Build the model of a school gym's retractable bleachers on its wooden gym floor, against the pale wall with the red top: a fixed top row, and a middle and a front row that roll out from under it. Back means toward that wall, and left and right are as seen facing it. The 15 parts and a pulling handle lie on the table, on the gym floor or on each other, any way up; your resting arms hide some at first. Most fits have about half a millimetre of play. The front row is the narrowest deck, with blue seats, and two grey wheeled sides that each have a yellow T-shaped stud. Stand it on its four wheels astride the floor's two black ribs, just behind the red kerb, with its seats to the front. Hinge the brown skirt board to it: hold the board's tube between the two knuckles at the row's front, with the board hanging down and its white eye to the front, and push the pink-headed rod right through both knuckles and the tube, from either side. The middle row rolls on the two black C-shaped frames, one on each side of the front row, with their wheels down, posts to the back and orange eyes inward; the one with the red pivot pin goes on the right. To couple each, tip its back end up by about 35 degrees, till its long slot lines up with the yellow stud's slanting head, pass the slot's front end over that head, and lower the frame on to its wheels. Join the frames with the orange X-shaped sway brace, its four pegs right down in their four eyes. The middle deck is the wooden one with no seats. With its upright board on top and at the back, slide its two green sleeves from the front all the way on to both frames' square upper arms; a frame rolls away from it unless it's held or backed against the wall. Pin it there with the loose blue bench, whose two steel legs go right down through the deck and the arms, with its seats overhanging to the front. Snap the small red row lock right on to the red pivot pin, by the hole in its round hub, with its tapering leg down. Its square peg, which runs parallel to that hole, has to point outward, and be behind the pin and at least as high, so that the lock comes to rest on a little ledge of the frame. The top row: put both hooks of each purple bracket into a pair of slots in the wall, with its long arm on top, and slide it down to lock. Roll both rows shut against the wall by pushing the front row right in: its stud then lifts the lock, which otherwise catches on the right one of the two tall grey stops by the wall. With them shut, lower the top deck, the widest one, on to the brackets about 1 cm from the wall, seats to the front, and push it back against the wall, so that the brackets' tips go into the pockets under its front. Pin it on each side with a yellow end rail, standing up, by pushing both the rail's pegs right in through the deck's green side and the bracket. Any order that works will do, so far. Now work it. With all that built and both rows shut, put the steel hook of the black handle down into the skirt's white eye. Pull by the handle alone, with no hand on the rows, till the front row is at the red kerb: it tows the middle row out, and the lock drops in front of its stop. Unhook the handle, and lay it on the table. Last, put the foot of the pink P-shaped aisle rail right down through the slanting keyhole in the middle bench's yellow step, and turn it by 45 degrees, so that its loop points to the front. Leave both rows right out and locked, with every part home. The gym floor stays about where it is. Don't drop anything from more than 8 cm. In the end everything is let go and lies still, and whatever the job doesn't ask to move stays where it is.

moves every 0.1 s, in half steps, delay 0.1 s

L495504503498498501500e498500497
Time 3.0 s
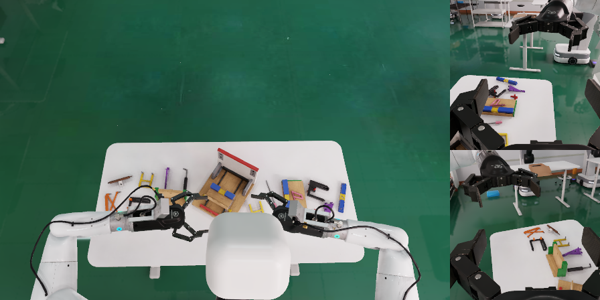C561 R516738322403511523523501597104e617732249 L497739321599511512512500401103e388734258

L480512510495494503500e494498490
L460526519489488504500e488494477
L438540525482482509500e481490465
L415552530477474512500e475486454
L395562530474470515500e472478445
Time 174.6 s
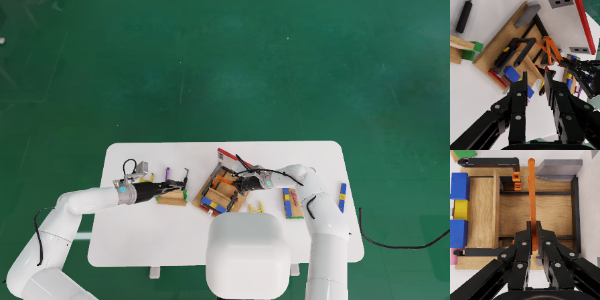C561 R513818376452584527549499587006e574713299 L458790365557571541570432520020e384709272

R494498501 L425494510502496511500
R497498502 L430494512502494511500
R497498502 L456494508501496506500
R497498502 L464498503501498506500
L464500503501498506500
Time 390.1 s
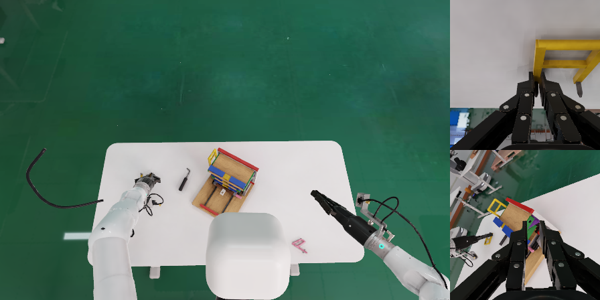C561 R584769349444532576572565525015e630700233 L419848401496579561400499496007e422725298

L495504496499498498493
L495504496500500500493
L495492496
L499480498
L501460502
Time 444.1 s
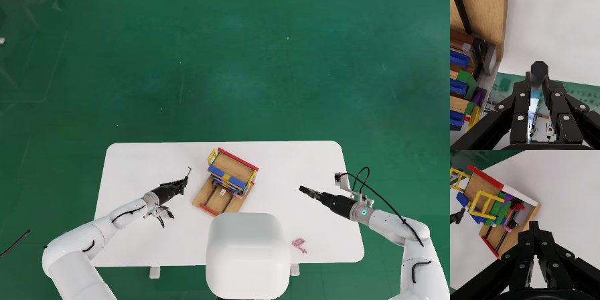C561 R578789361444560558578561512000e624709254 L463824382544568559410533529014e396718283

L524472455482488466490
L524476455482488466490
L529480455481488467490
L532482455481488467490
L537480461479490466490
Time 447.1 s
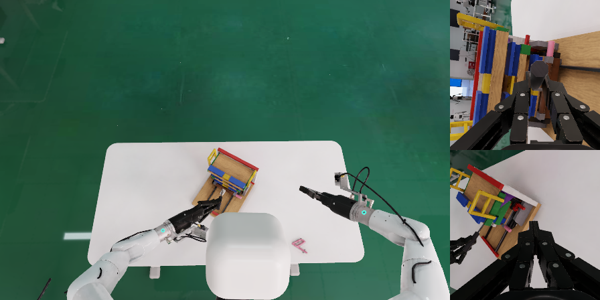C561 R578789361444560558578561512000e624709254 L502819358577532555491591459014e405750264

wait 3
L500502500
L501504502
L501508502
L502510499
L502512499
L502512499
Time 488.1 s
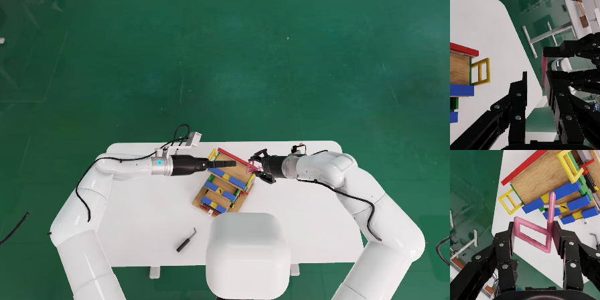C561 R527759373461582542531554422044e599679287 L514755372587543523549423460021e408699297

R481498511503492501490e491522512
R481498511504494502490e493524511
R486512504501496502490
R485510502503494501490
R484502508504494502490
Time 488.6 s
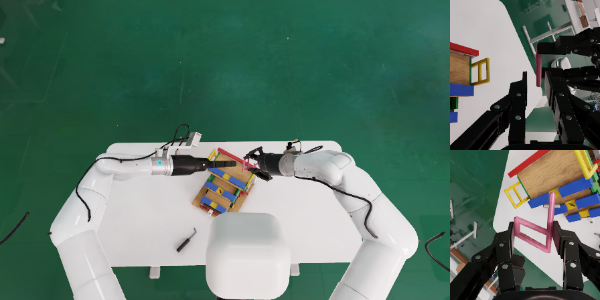C561 R523759375457580542534557426044e598682289 L514755372587543523549423460021e408699297

R484502508504494502490
R489504504
R492502502
R496502500e496512505
R497500502e496512505
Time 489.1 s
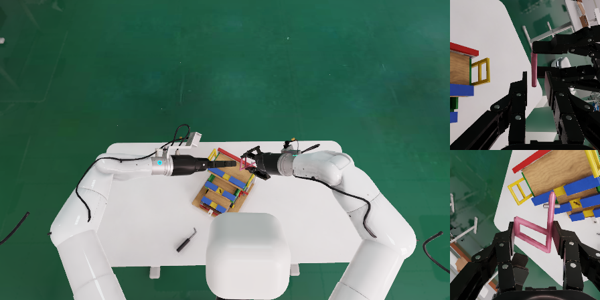C561 R521758376455579543535559428044e598684289 L514755372587543523549423460021e408699297

R499508498
R499506498
hold
hold
hold
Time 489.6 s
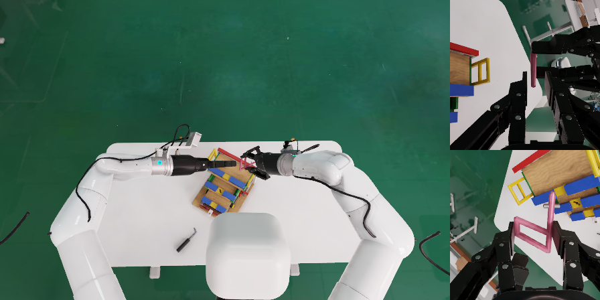C561 R521759376455579542536559428044e598685289 L514755372587543523549423460021e408699297

hold
hold
L512508504500500500494
L524514509500500500494
L528514509
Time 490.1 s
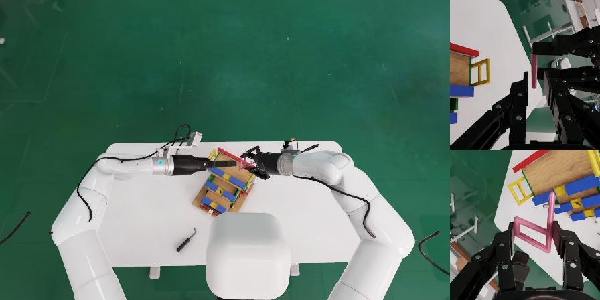C561 R521759376455579542536559428044e598685289 L516756372587543523549423460016e410700298

L519508505
L515506505
L513506506
L515504505
L514504503
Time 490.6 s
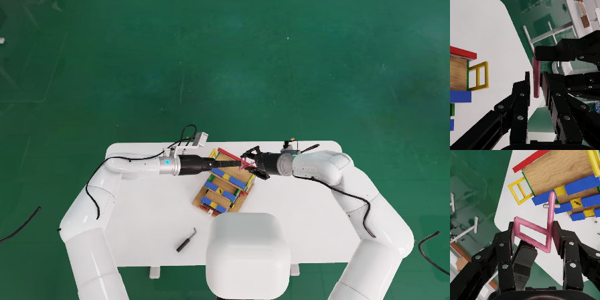C561 R521759376455579542536559428044e598685289 L520758373587543523549423460015e413701300

L515504505
L514504503
L512502504
L507502503
L505500501
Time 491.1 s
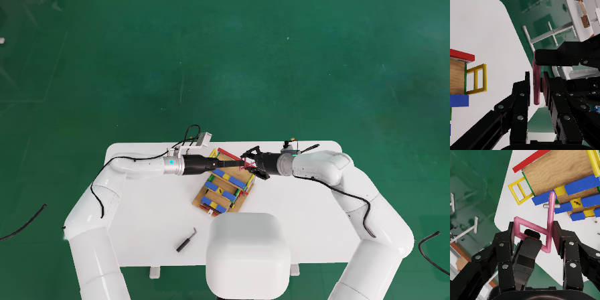C561 R521759376455579542536559428044e598685289 L522759374587543523549423460015e415702301

L504500502501500497484
L503498501501500497484
L500500500500500500493
L500500500500500500494
L500500500500500500494
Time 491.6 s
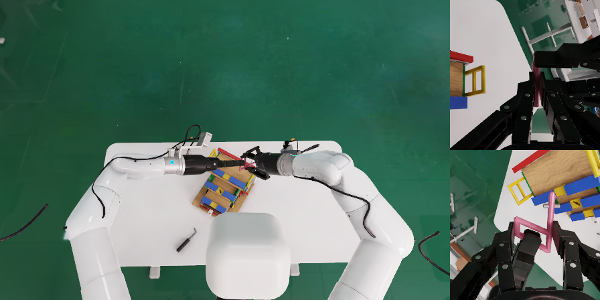C561 R521759376456579542536559427044e598685290 L523759374588542523548422460007e415703301

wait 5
R500500500500500500514
R500500500500500500510
R500500500500500500508
R501500497
R507486491
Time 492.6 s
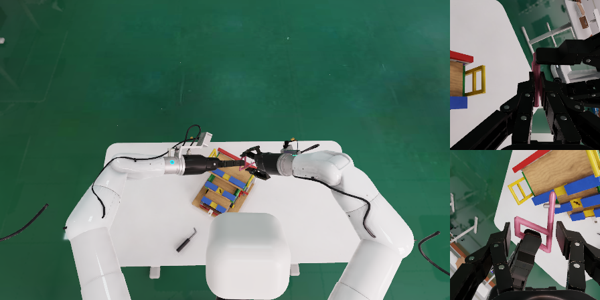C561 R521759375455579542536559428053e599684289 L523759374588542523548422460007e415703301

R518472487
R528456481
R534446475e519486482
R538462477494514506500e520496483 L493488497505508504494
R539490479484526512500 L488476496507514508494
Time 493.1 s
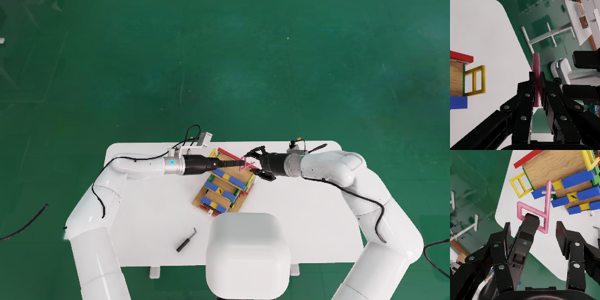C561 R525749370455579542532558425053e602682286 L522759374588543522548423458007e416701302

R545512473479530512500 L486466497517518513494
R546516472479532515500 L490466492526520520494
R553522468480530514500 L491472493528520523494
R559526467479532512500 L491478496529520522494
R560530464478532513500 L491488496528520520494
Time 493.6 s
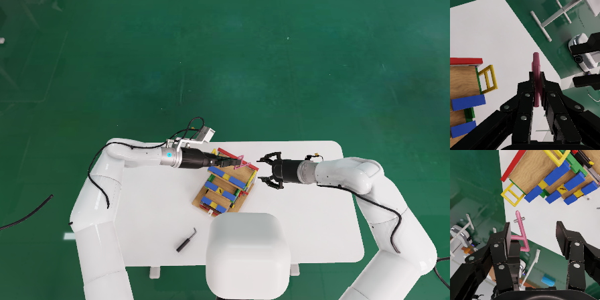C561 R536753363456580540502545411053e609684280 L519753372583554517550443435007e422693304

R558530465479530515500 L491494496527520521494
R562532463479532515500 L492500495525520522494
R564534462478532513500 L494500494525522522494
R563536460478532513500 L494504494525524522494
R562536463479532515500 L493504497525522522494
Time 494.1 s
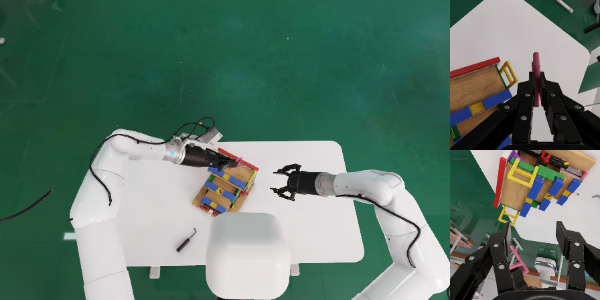C561 R549760355455582537471526408053e616688271 L516755371574565516544470416007e425685305

R564538462479532515500 L495508496524522521494
R564540462479532515500 L495508499524524521494
R563542460478532513500 L493510500523524523494
R563544460478532513500 L495510496522524524494
R558544461479532515500 L497510495521526523494
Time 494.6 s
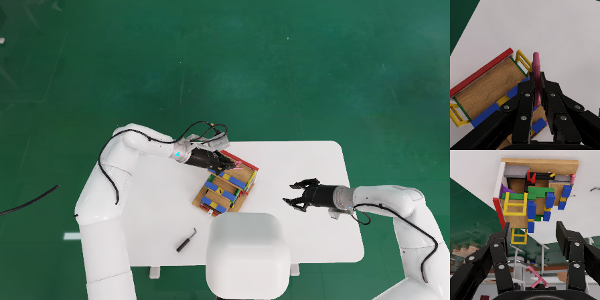C561 R563769346454582534445504416053e622692261 L514758370563576516528496404007e431679305

R558546461479534515500 L495512496521526523494
R557550463479532515500 L492516495519526524494
R556552464479532515500 L493516497519528524494
R550554468476534514500 L495516496518528522494
R544554469476534514500 L495518496518528522494
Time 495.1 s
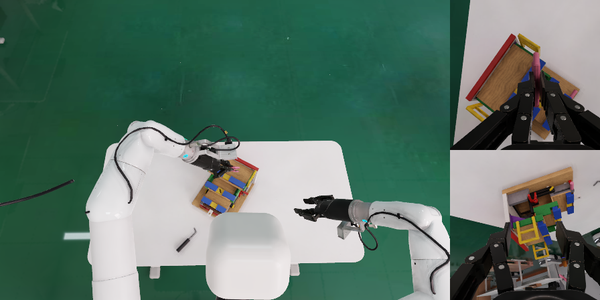C561 R575780338452582532425481437053e626695253 L512763369551585515502517401007e439675306

R527542479482526513500 L492520495516528523494
R517534485486520508500 L493520497516528523494
R509518492493510504500 L495520496514528524494
R504508495 L493520497514528524494
R503504498 L494524494514528524494
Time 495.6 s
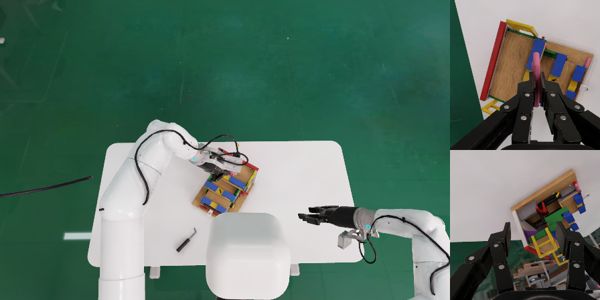C561 R579786335451581531419470450053e627697251 L509769368536592516472527408007e447673306

R503502498 L492526495513530522494
R504500500 L493526497512532523494
R504500500 L493530497510530524494
L496536493510530524494
L494536494510530524494
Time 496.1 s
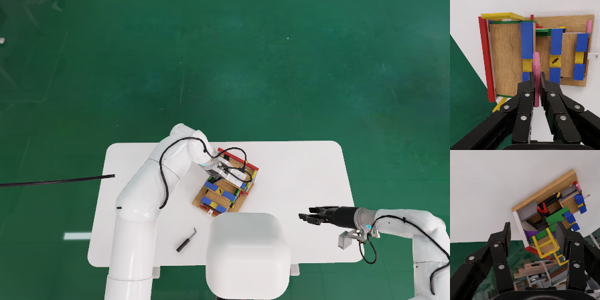C561 R579786335451581531419470450053e627697251 L507776367521596518443527423007e457673305

L492536495508530525494
L494538494508530525494
L495544491505530525494
L494546494505532525494
L494552494505530525494
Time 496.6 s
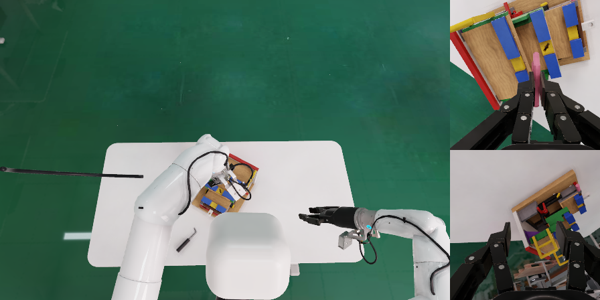C561 R579786335451581531419470450053e627697251 L504786366505598521419516444007e466676304

L496554493505532525494
L496554493507528524494
L499550494509524518494
L500540496507520512494e498510504
L497530499508516509494
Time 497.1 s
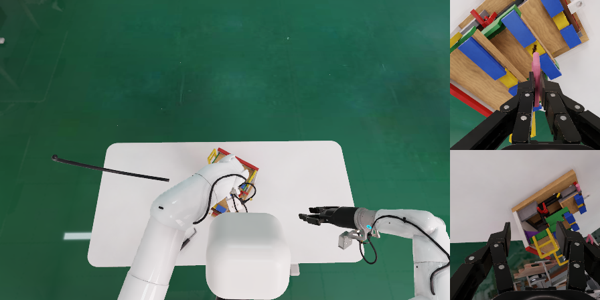C561 R579786335451581531419470450053e627697251 L502799365492595529406503466007e473681304

L498524501508512505494
L498520501505510504494
L496514505505506504494
L497514502505506504494
L502510499504506502494
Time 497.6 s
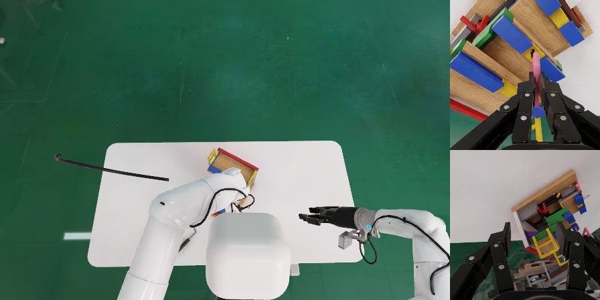C561 R579786335451581531419470450053e627697251 L502804365491594533404501473007e472682304

L501510502
L499512503504504502494e496516505
L500510500502504503494e496516505
L498508497
hold
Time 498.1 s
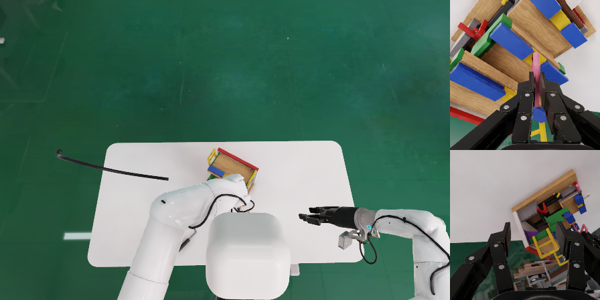C561 R579786335451581531419470450053e627697251 L502806365490593535403499475007e472684305

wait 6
L500504500
L501510502502500499494
L503512501
L502514499
L500512500
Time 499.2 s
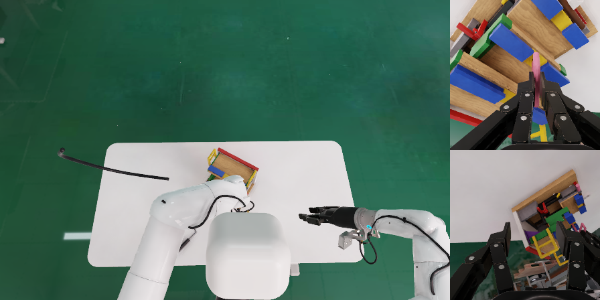C561 R579786335451581531419470450053e627697251 L502808365491593536403500476007e472685305

L500512500
L500510500
L500510500
L500510500e491514505
L500510500e491516505
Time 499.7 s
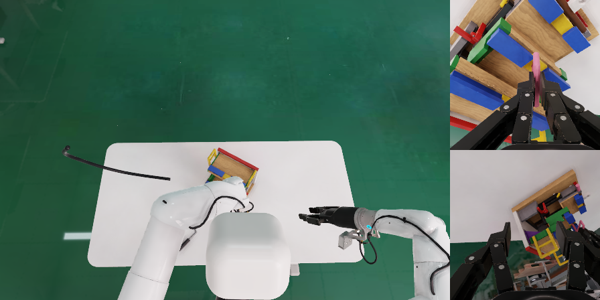C561 R579786335451581531419470450053e627697251 L502811365491593536403500476007e472687305

L496512498
L497512499
L499512498
L499510498
L499506498
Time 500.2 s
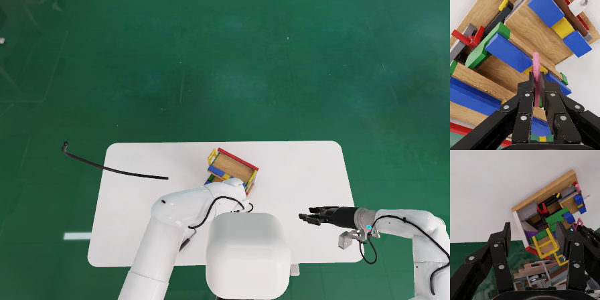C561 R579786335451581531419470450053e627697251 L502813365491593536403500475007e471689306

hold
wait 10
L500500500500508500494
L500500500500516500494
L498498501500518500494
L496498500500518500494
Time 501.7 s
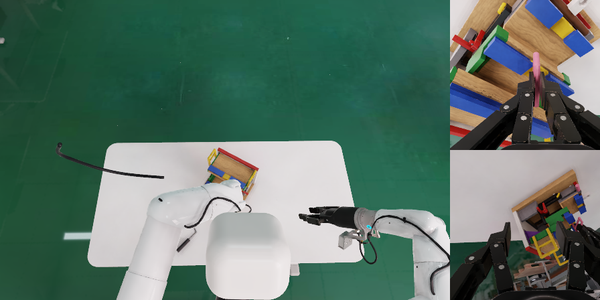C561 R579786335451581531419470450053e627697251 L502813365494593537401500484007e468689307

L496498500500518500494
L494498501500518500494
L496498500500518500494
L496498500500518500494
L495500503502518499494
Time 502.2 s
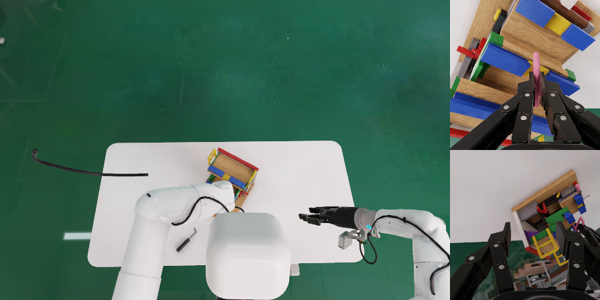C561 R579786335451581531419470450053e627697251 L501813365500593537400499502007e460687308

L495500503502518499494
L494498501500518500494
L496498500500516500494
L496500500499516498494
L497500502500518500494
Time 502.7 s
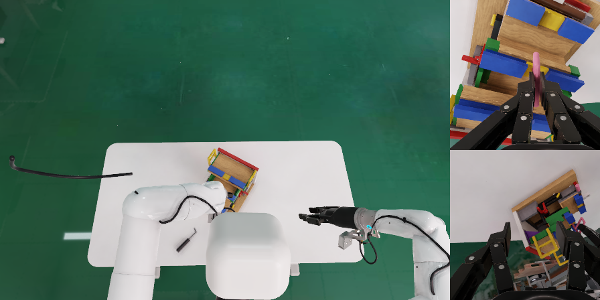C561 R579786335451581531419470450053e627697251 L500813365506593537402499519007e453686308

L496500500500516500494
L498500497499516498494
L496500498499516498494
L496502500499516498494
L497502499500516500494
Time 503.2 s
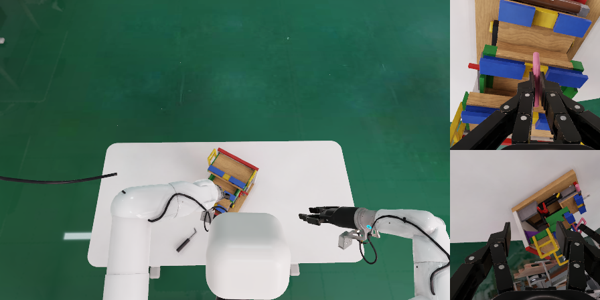C561 R579786335451581531419470450053e627697251 L500813365512593535406499535007e446686309

L497502499500514500494
L497500499497516499494
L496500500497516499494
L495500503499514498494
L497500502499514498494
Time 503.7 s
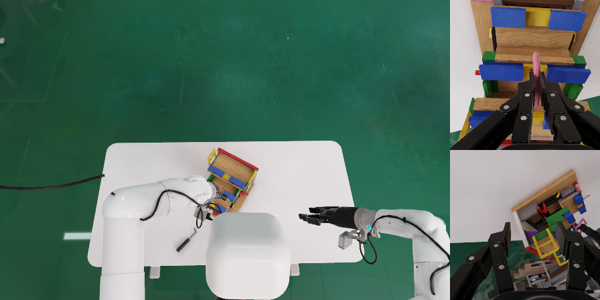C561 R579786335451581531419470450053e627697251 L499813365517593533413499549007e441688308

L497502502499506498494
hold
hold
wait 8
L499500498500500500515
L499500498500500500515
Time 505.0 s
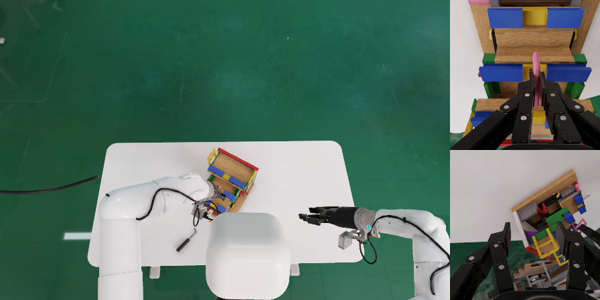C561 R579786335451581531419470450053e627697251 L499814365519593532414500551013e439688308

L499498498501502502511
L501494502
L499482498
L497474495
L493460492
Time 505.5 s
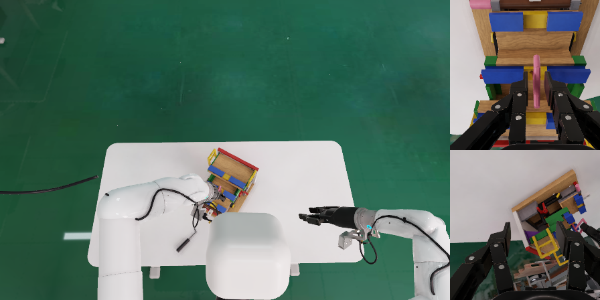C561 R579786335451581531419470450053e627697251 L498812364519593531415499552019e438687308

L491450489
L490452494495488491500
L487462498486476485500
L479472501484470484500
L477476500483468482500
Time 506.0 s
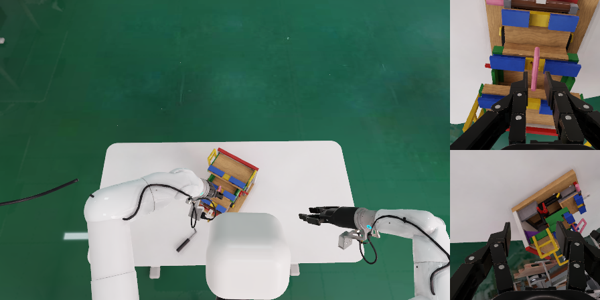C561 R579786335451581531419470450053e627697251 L496803361522594526409511540019e432682306

L474478499484470481500
L472482500483468482500
L468484498483470482500
L471484499483470482500
L467488499483468482500
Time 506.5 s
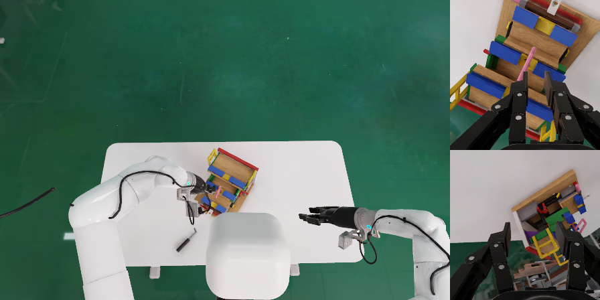C561 R579786335451581531419470450053e627697251 L490798360531593518405530511019e423684304

L468488501483468482500
L465488500483468482500
L467488499483470482500
L467490499482470481500
L465492500480470482500
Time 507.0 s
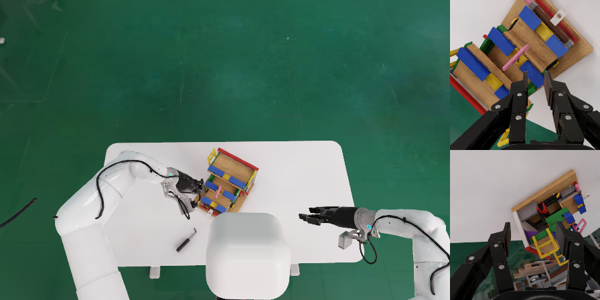C561 R579786335451581531419470450053e627697251 L482794359542590514413544480019e415688301

L464492498481470483500
L466492497483470482500
L466492497483468482500
L462494499481468483500
L464492498483470482500
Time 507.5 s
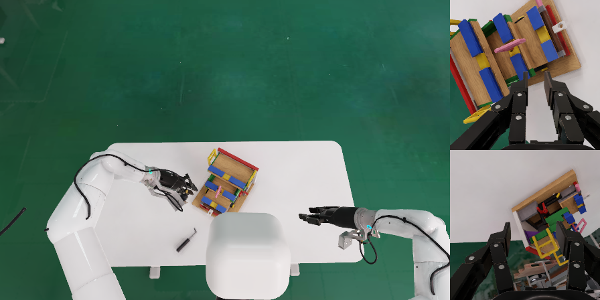C561 R579786335451581531419470450053e627697251 L474792359552584512430551450019e409693298

L466492497483470482500
L463494496480470482500
L464494498480470482500
L466496497483470482500e478522483
L467494496483468482500e470520476
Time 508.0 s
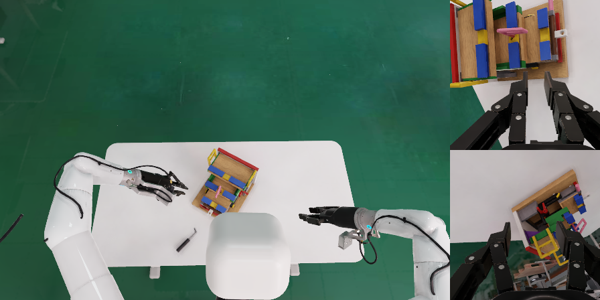C561 R579786335451581531419470450053e627697251 L466790359562577514455550426019e404698295

L460496496484468484500
L461496498484468484500
L463496496484468484500
L463496496484468484500
L461496498483468482500
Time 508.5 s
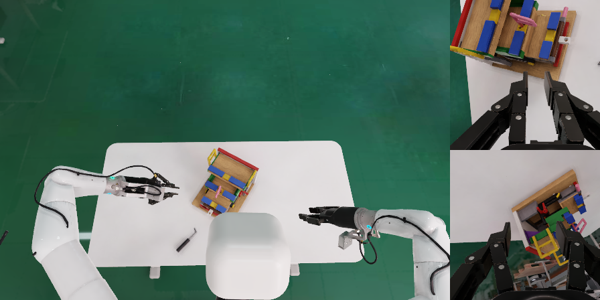C561 R579786335451581531419470450053e627697251 L458788358568570521486541410019e397703288

L461498498483470482500
L463500496483470482500
L465500495483470482500
L463500496483470482500
L463500496483470482500
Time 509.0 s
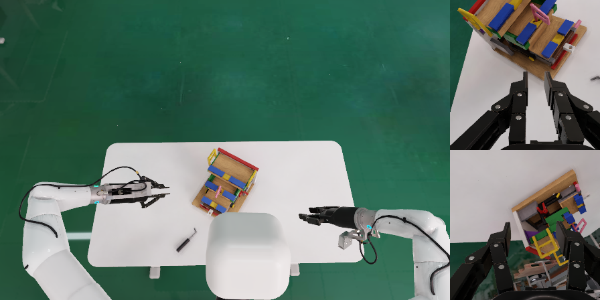C561 R579786335451581531419470450053e627697251 L449787358572562530517526405019e391707281

L465502495483470482500
L465504495483470482500
L466504497482472481500
L466506497480472482500
L475510497480472482500
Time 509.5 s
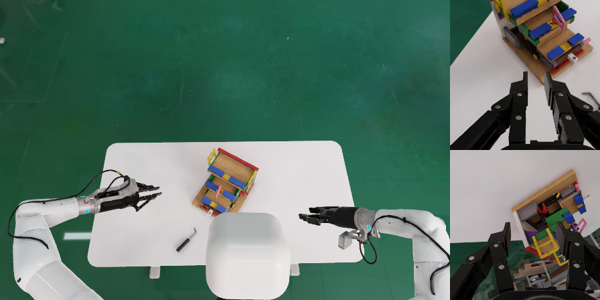C561 R579786335451581531419470450053e627697251 L441787357573555540545505411019e387711274

L479508496483474482500
L482508497489484490500
L487510498490486492500
L492510502488480488500
L488512500489480490500
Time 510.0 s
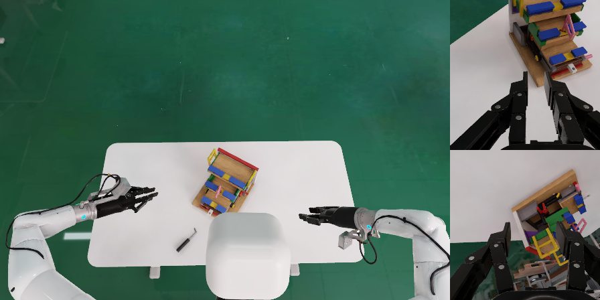C561 R579786335451581531419470450053e627697251 L439788358572551546559488420019e383712268

L487516498490482492500
L494516501490484492500
L497512499492490495500
L497504499
hold
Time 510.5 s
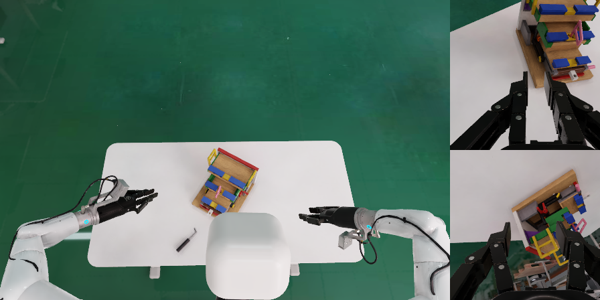C561 R579786335451581531419470450053e627697251 L437791358570551551567480428019e381712262

hold
hold
hold
hold
hold
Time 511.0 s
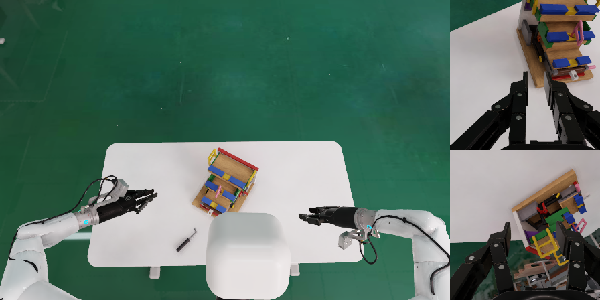C561 R579786335451581531419470450053e627697251 L437791358570551551567480428019e380712262

hold
hold
hold
hold
hold
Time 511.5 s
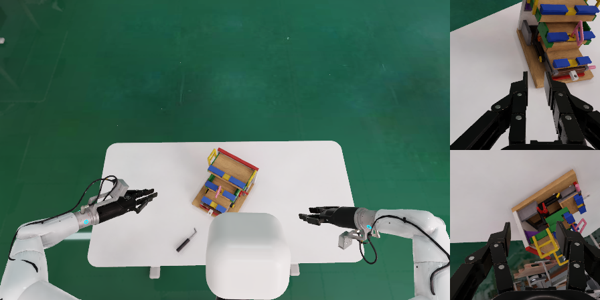C561 R579786335451581531419470450053e627697251 L437791358570551551567480428019e380712262

hold
hold
hold
hold
hold
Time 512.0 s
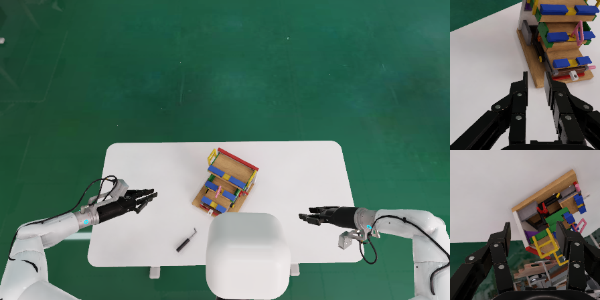C561 R579786335451581531419470450053e627697251 L437791358570551551567480428019e380712262

done
